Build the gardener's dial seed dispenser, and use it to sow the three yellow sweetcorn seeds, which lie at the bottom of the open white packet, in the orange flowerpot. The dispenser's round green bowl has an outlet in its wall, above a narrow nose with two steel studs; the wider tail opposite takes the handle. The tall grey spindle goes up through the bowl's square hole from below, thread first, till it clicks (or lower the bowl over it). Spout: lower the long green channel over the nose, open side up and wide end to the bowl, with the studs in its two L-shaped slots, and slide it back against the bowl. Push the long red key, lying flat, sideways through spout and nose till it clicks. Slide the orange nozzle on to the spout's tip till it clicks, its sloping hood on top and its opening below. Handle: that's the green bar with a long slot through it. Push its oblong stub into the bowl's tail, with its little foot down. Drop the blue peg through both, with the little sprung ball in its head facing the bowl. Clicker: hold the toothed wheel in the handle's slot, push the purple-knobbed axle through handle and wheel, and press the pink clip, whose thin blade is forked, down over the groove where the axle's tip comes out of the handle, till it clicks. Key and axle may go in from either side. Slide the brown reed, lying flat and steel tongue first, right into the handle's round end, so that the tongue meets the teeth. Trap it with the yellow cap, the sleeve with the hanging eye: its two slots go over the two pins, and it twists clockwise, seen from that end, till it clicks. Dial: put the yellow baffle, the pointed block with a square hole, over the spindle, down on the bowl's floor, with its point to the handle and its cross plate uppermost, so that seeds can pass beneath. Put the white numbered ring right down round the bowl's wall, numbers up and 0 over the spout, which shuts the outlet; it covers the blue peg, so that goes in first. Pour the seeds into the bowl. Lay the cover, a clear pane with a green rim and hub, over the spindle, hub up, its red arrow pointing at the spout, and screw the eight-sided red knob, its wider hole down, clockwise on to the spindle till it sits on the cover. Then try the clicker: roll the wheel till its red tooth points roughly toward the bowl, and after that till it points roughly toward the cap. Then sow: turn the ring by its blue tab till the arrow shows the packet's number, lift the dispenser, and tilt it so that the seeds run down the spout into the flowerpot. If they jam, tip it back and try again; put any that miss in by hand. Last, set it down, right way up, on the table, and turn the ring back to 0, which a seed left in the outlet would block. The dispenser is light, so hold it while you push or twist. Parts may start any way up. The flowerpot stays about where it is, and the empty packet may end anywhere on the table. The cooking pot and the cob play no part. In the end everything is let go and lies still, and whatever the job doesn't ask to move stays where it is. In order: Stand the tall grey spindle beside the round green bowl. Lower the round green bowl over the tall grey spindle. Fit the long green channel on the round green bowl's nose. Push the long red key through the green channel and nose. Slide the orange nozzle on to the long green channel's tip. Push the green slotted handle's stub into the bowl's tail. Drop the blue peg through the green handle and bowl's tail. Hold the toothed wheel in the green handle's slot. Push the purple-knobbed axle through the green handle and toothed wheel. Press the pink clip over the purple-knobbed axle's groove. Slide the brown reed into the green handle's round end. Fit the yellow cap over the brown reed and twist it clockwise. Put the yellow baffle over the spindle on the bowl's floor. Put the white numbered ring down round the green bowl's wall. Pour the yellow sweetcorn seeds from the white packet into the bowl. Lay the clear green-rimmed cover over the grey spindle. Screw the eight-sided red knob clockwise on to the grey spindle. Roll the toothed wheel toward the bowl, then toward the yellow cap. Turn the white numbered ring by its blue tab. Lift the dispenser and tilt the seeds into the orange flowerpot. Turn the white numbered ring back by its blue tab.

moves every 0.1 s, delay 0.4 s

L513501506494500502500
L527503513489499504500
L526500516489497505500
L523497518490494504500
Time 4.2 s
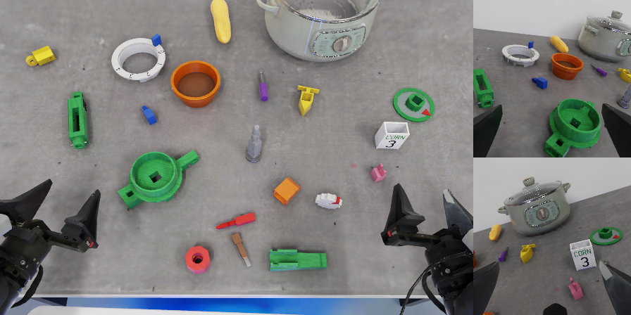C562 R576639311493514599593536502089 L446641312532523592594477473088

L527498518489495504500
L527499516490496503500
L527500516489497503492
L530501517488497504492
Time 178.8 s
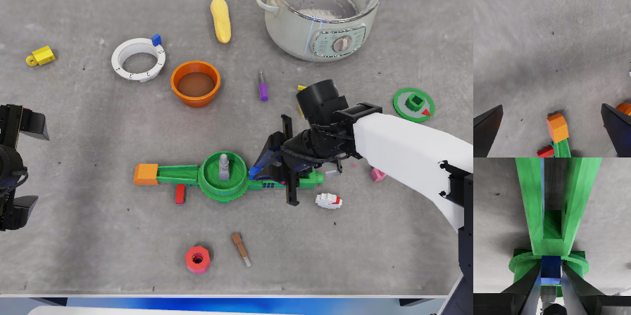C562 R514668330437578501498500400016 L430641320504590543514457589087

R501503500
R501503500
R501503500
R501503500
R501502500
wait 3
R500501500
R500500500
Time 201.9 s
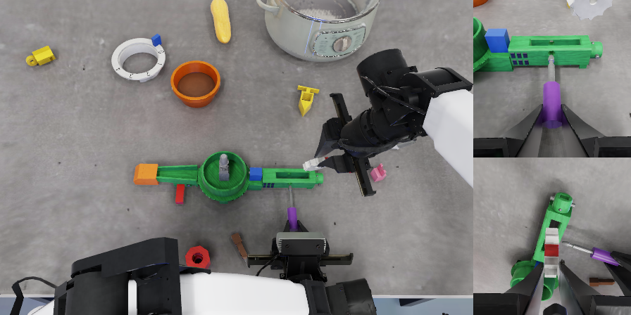C562 R540652328461592510520519404012 L533671308499550587600500501015

R494508500495504501490
R494509500495503501490
R494508499495503501490
R494508499495504502490
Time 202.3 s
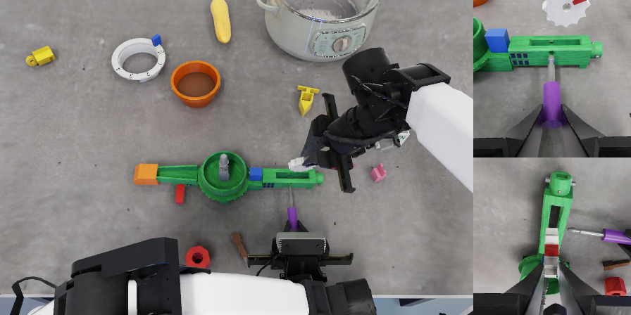C562 R534654329455589504506508400012 L533671308499550587600500501015

R494508499495504502490
R495506498496503501490
R498505497496501500490
R499504497
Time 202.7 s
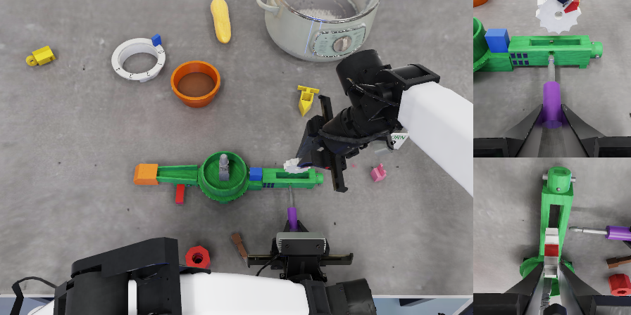C562 R532656330454589502502503400012 L533671308499550587600500501015

R500503497
R500503497
R500503497
R500503497
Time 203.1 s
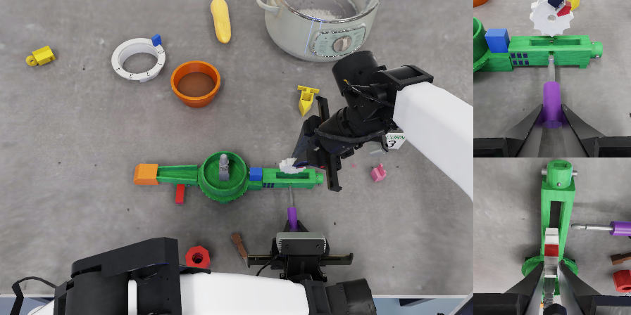C562 R531657331453588501500501400012 L533671308499550587600500501015

R500503497
R500503497
R500502497
R500502497
R500501498
R500501498
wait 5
R500500498500501500490
hold
hold
R500499502
hold
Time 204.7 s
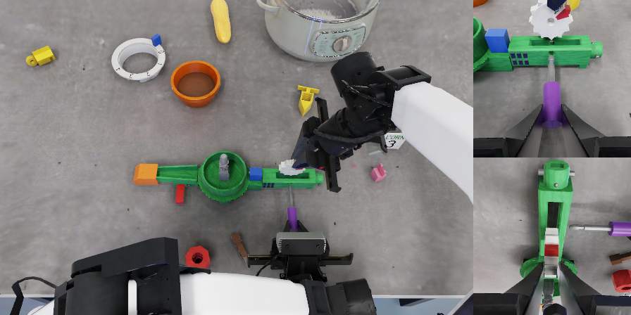C562 R531658330453588500500500400012 L533671308499550587600500501015

hold
hold
hold
R500499502
R500499502501500501490
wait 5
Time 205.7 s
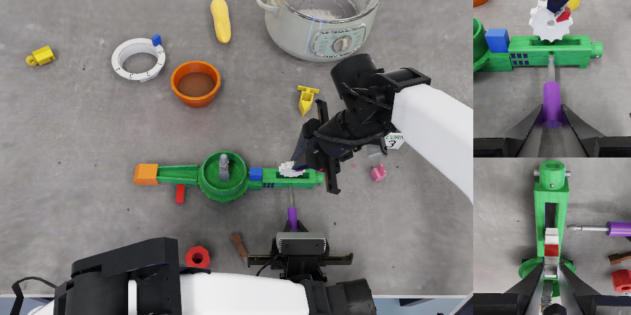C562 R530658330453588500499499400012 L533671308499550587600500501015

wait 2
R500502500
R500503500
R500505500
R500507500
R500509500
R500511501
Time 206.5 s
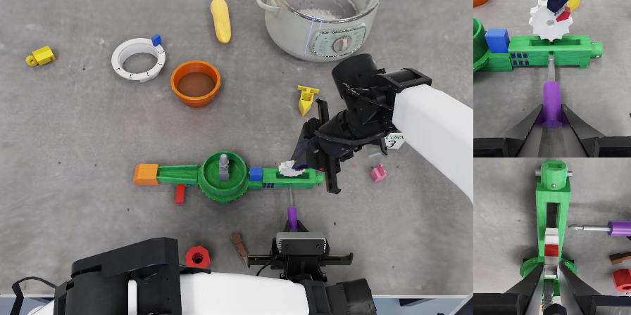C562 R531658330452588500499500400012 L533671308499550587600500501015

R500511501
R500511500
R500509500
R500509500
